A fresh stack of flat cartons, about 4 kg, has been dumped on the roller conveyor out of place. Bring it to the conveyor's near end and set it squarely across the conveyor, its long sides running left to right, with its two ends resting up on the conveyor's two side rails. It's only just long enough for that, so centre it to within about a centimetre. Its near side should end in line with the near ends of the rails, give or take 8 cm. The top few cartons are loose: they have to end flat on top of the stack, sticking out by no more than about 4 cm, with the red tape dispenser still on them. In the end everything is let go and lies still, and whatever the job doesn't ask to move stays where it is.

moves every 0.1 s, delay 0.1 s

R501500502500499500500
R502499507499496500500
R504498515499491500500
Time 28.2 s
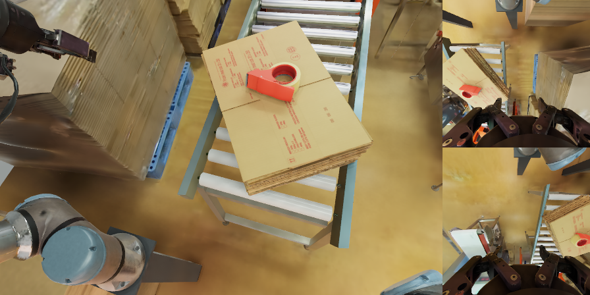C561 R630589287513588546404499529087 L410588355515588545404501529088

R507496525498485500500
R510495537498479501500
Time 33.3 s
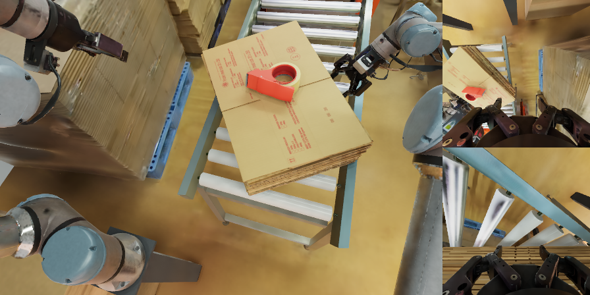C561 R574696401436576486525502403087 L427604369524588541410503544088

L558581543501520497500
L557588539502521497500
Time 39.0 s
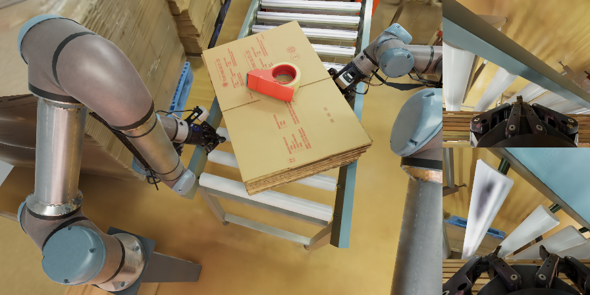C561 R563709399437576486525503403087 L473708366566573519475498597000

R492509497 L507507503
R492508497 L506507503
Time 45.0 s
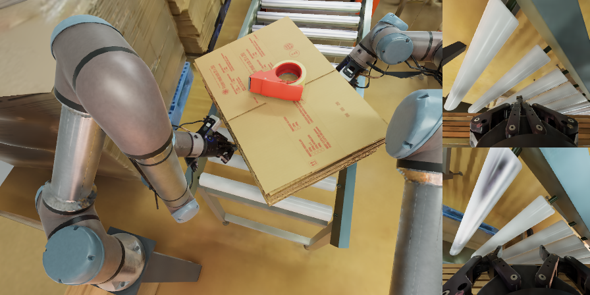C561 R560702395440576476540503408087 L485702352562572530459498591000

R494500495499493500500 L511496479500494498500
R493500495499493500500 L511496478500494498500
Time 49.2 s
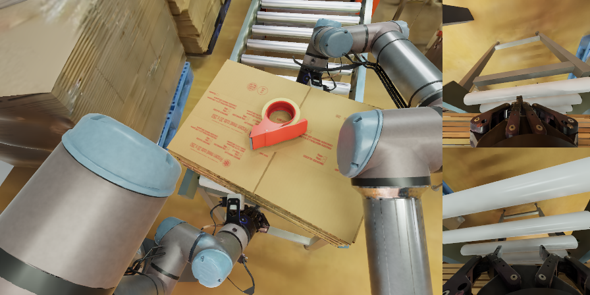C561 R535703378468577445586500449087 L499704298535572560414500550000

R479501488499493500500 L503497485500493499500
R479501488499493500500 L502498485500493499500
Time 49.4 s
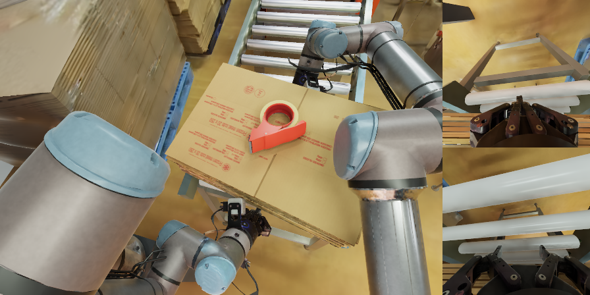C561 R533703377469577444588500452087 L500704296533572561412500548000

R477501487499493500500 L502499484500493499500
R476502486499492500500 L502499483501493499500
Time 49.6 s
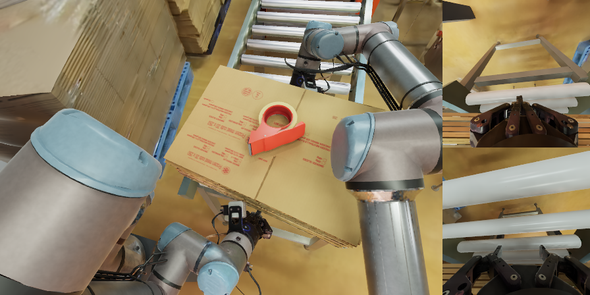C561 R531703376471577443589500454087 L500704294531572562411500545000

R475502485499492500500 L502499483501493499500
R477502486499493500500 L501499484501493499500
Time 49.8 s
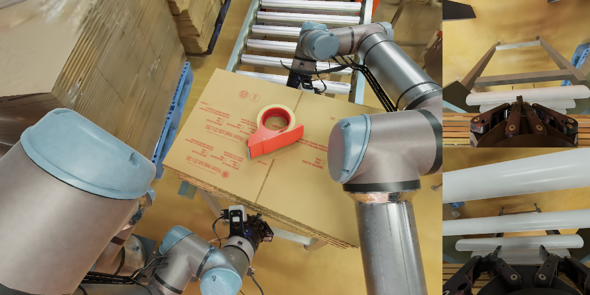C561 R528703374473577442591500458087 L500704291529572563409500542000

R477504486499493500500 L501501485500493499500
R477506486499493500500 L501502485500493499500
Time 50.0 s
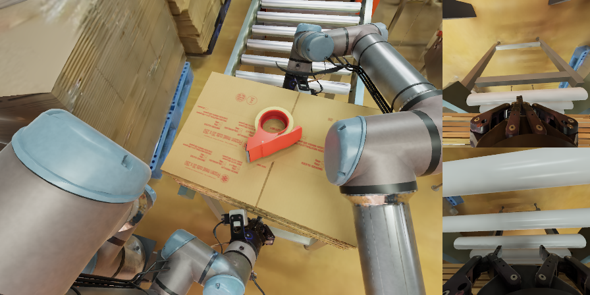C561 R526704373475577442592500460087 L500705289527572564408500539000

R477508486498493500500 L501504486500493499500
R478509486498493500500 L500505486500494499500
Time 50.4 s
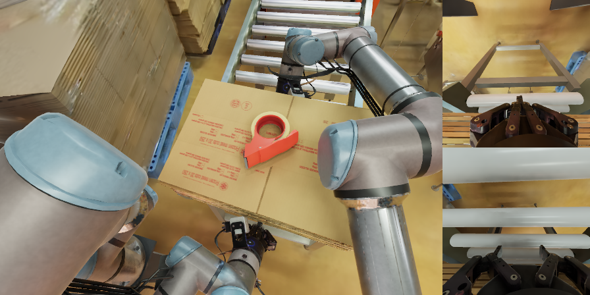C561 R522705371478577440594500465087 L500706286524572565406501535000

R482508489499495500500 L500507491501496499500
R485507491499496500500 L500506493501496499500
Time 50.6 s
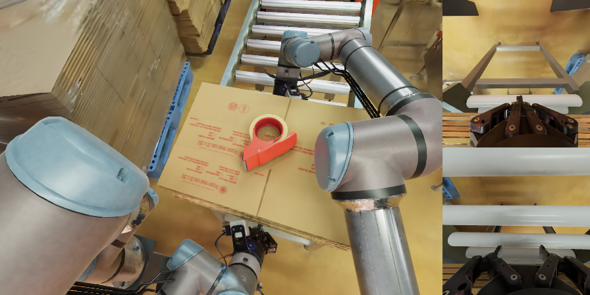C561 R520706370479577440594500467087 L500707285523572565406501533000

R489510492499497500500 L500507496
R492511494 L500508498
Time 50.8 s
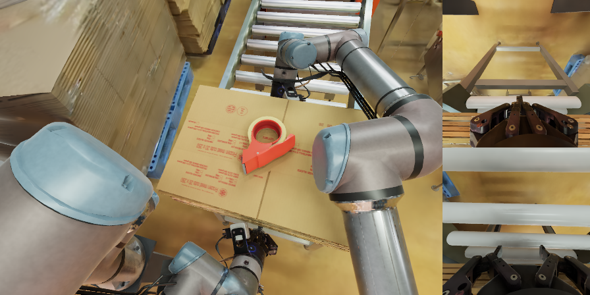C561 R518707369480577439595499468087 L500708284522572566405501531000

R494510496 L500508500
R496511496 L500509501
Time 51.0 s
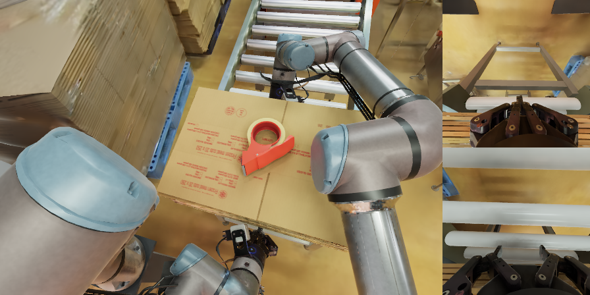C561 R518708369481577439595499469087 L500709283522572566405501531000

R496511496 L500509501
R497509497 L500508501
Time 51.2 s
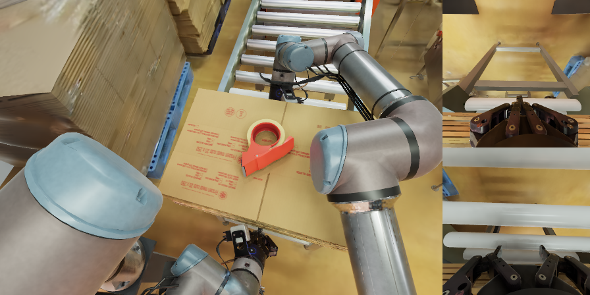C561 R518709369481577439595499469087 L500710283522572566405501531000

R497509497 L500507501
R498509497 L501506501
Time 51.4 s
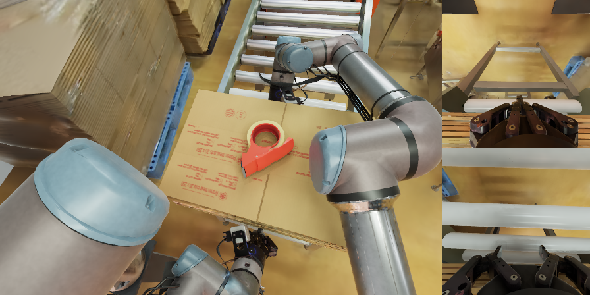C561 R518710369481577439595499469087 L500711283522572566405501531000

R498508497 L501505501
R498507497 L500505501
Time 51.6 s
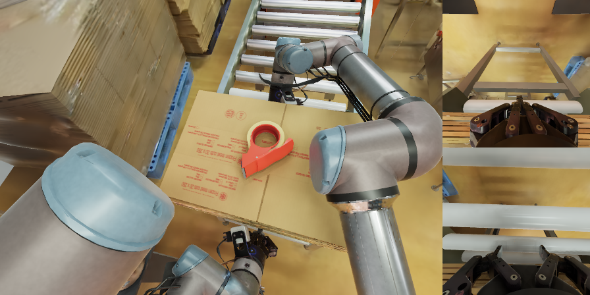C561 R518711369481577439595499469087 L500712283522572566405501531000

R498507497 L500504501
R498506497 L500504501
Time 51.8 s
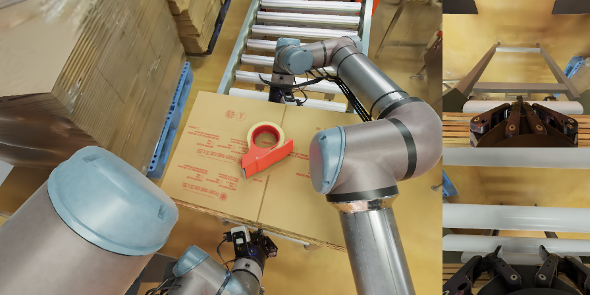C561 R518712369481577439595499469087 L500712283522572566405501531000

R498506497 L500503501
R498506497 L500503501
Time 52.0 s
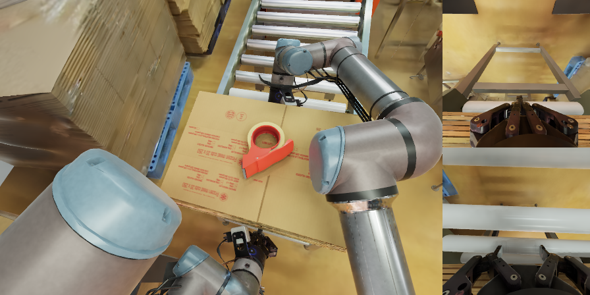C561 R518712369481577439595499469087 L500713283522572566405501531000

R498505497 L499503501
R498505497 L499503500
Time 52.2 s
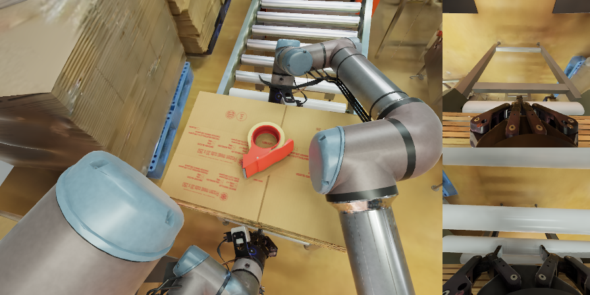C561 R518713369481577439595499469087 L500713283522571566405501531000

R498505497 L499503500
R499505497 L499503500
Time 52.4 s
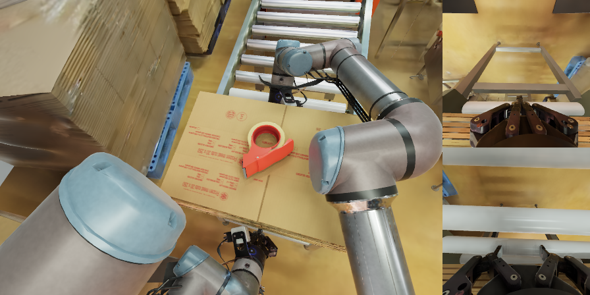C561 R518713369481577439595499469087 L500713283522571566405501531000

R499506498 L499503499
R499506498 L499504499
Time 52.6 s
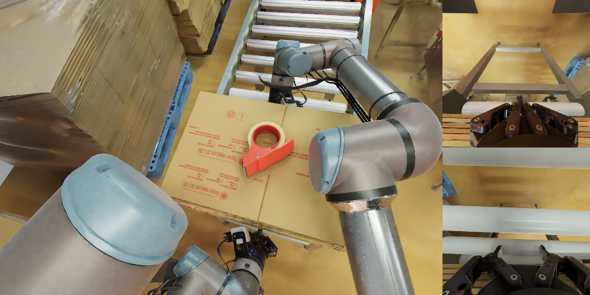C561 R518714369481577439595499469087 L500714283522571566405501531000

R499506498 L499504499
R499506499 L499504499499500501500
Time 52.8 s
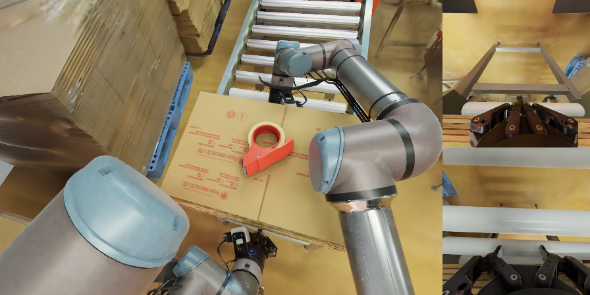C561 R518714369481577439595499469087 L499714283522571566405501531000

R499507499 L499504499
R499505499 L499503499
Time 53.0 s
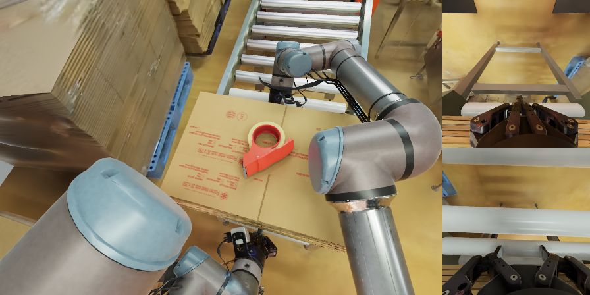C561 R518715369481577439595499469087 L499714283522572566405501531000

R499504499 L499502499
R499504499
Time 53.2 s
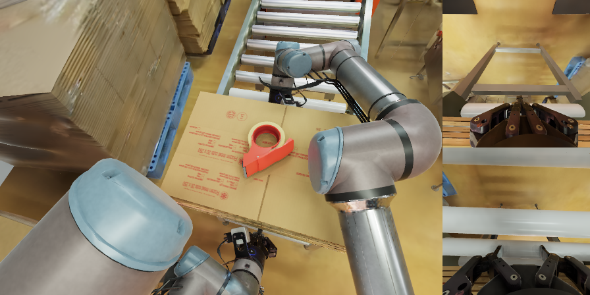C561 R518715369481577439595499469087 L499715283522572566405501531000

R499503499
R499503499
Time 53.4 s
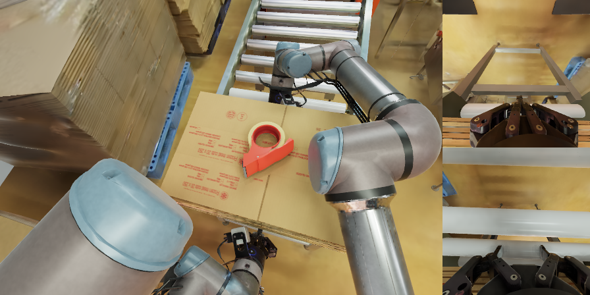C561 R518715369481577439595499469087 L499715283522572566405501531000

R499502499
hold
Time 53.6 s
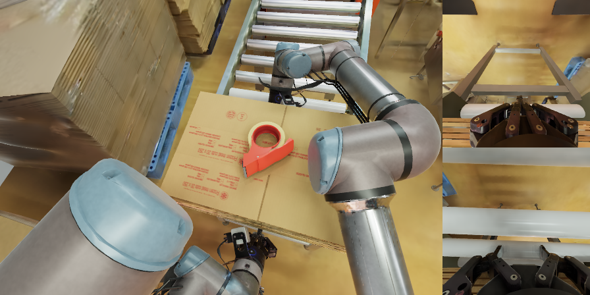C561 R517716368481577439595499469087 L499715283522572566405501531000

hold
hold
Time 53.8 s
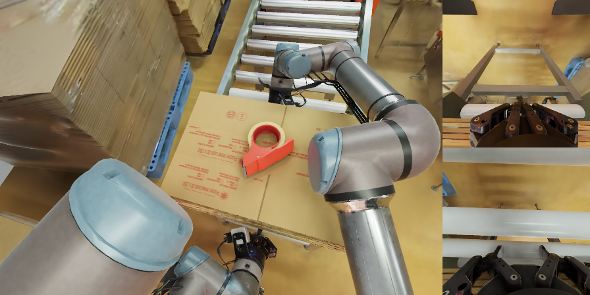C561 R517716368481577439595499469087 L499715283522572566405501531000

hold
R502496504 L499497497501500500540
R503493508 L498495493500500500540
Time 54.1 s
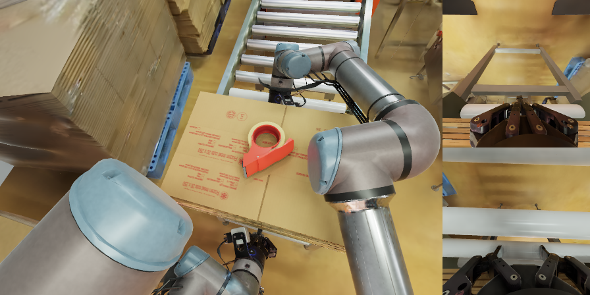C561 R517716368481577439595499469087 L499715283522572566405501531000

R505487514 L496490488500500500540
R507483518 L495486483500500500540
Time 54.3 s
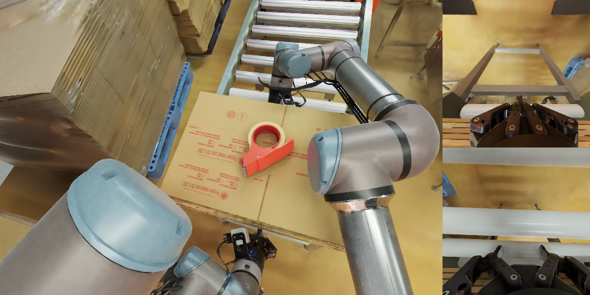C561 R517715369481577439595499469087 L499714282522572566405500531015

R507474518 L495475484500500500540
R506465516 L495464486500500500540
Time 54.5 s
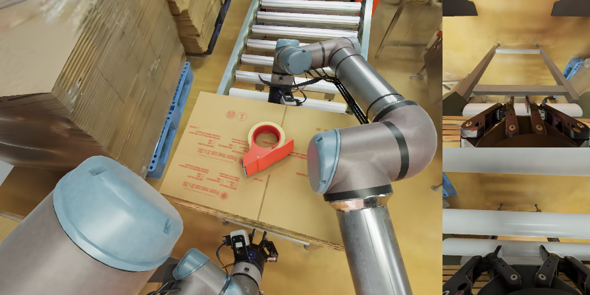C561 R518712372481577439595499469087 L498712279521572566405500531041

R506454516502500499500 L495452486497500501540
R506445516505500498500 L494443485494500501540
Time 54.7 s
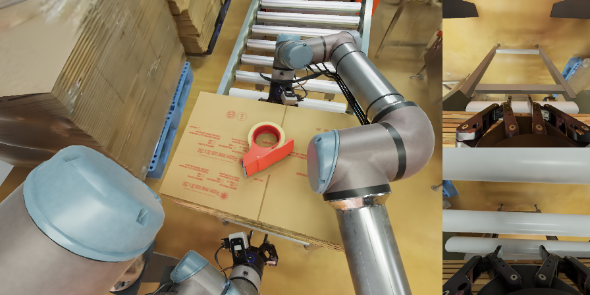C561 R519708374481577439595499469087 L498708278521572566405500531053

R506434516512500496500 L494433484488500504534
R506425516518500494500 L493425483482500505520
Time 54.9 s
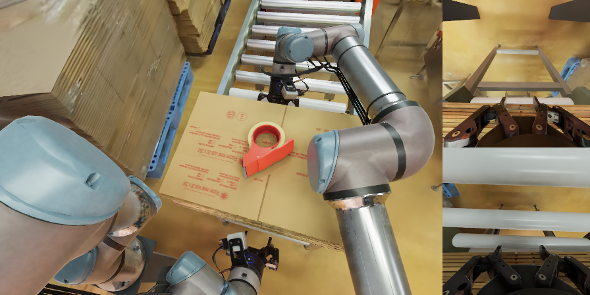C561 R520700376482579442595499469087 L497699276520575562405500530080

R505416514523500493500 L494419485478500507508
R503414511525500492500 L494414487475500508507
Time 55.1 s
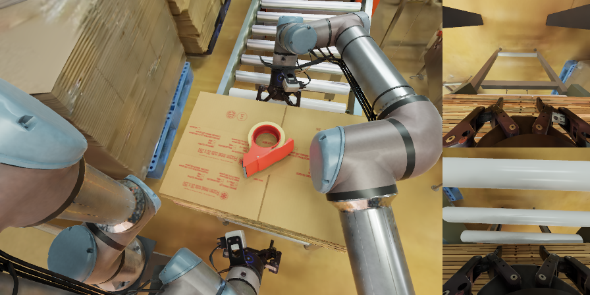C561 R520693378484583447595499469087 L496692274519579558405500530087

R502412507527500492500 L495412490473501508500
R502412505528500491500 L496411493473501508500
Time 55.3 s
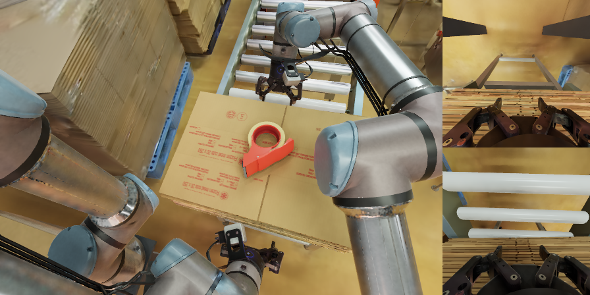C561 R520683379487589456595499469087 L496682273515586549405500530087

R500416501527500491500 L497415497473501508500
R500420498526500492500 L498419500474501507500
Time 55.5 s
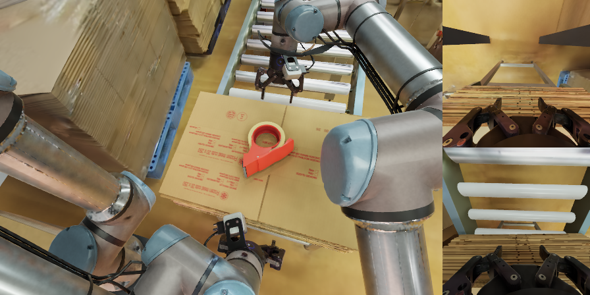C561 R520670379491595469595499469087 L496669272512592536405500530087

R499430496523500493500 L499429502477500506500
R499439495521500493500 L499438503479500506500
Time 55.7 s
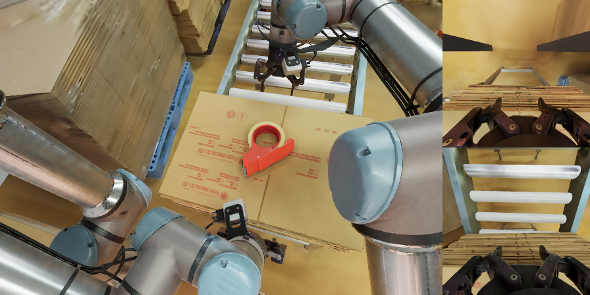C561 R520664379493597477595499469087 L495663272509595529405500531087

R499452495516500495500 L500452503484500504500
R499463496512500496500 L500463503488500503500
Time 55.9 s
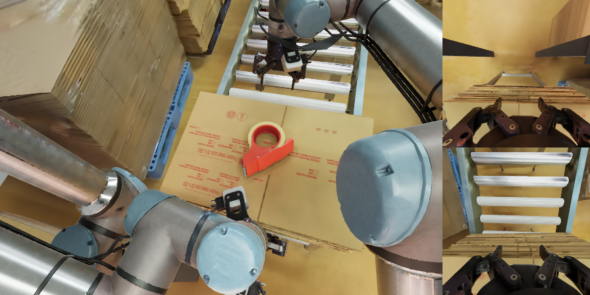C561 R520657379496599485595499469087 L495656272507598521405500530087

R500475497508500498500 L500476502493500502500
R500484498504500499500 L500485501496500501500
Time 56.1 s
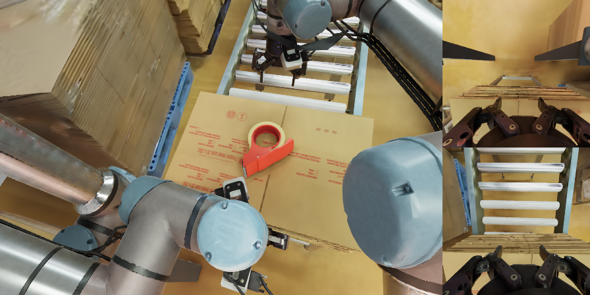C561 R520653378497599489595499469087 L495652273506598516405501530087

R500490499 L500491501
R500494499 L500495500
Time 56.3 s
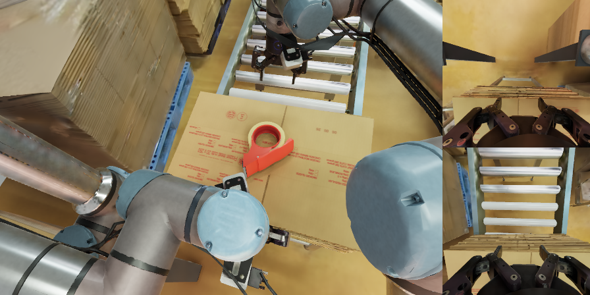C561 R520652378498600490595499469087 L495650273505599515405500530087

R500496500 L500497500
R501497500
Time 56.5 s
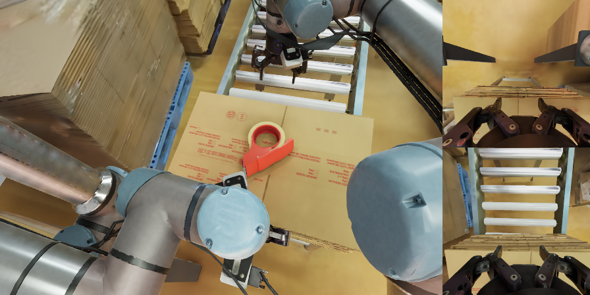C561 R520651378498600490595499469087 L495650273505599515405500530087

R501497500
R501498500
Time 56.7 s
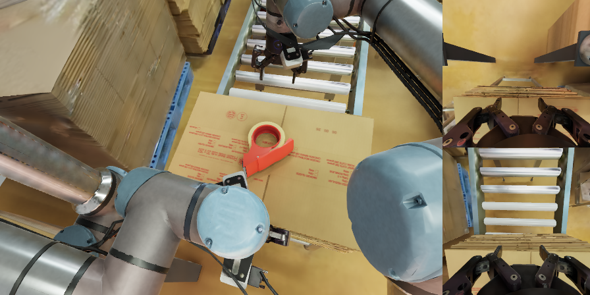C561 R520651378498600490595499469087 L495650273505599515405501530087

hold
hold
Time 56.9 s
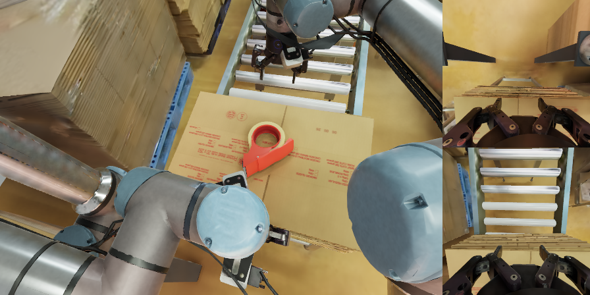C561 R520651378498600491595499469087 L495649273505599515405501530087

hold
hold
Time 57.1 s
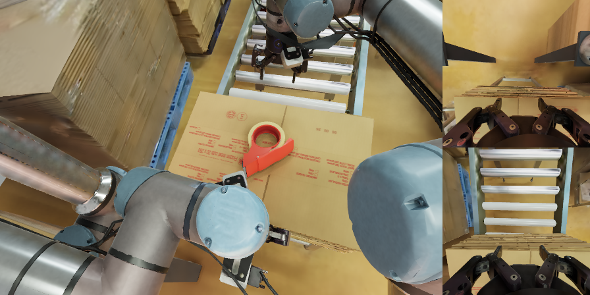C561 R520651378498600491595499469087 L495649273505599515405501530087

hold
hold
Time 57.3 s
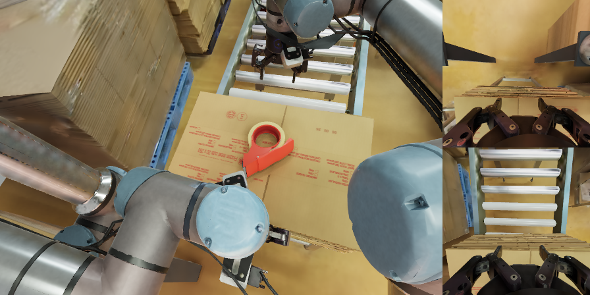C561 R520651378498600491595499469087 L495649273505599515405501530087

hold
hold
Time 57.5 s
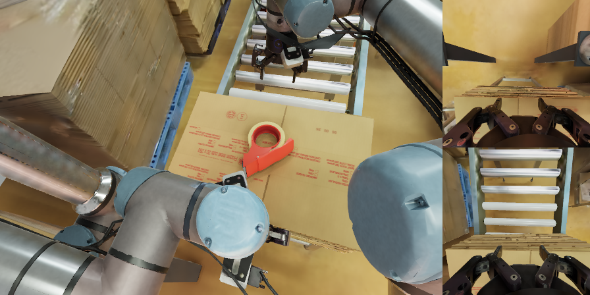C561 R520651378498600491595499469087 L495649273505599515405501530087

hold
hold
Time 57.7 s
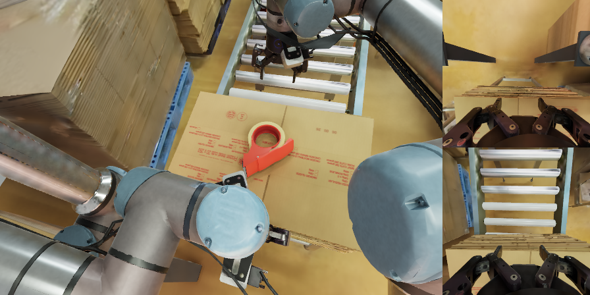C561 R520651378498600491595499469087 L495649273505599515405501530087

hold
hold
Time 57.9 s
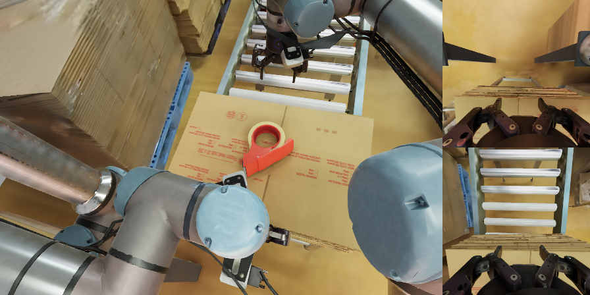C561 R520651378498600491595499469087 L495649273505599515405501530087

hold
hold
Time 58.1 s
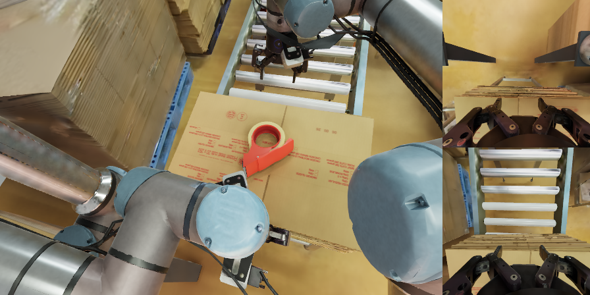C561 R520651378498600491595499469087 L495649273505599515405501530087

done
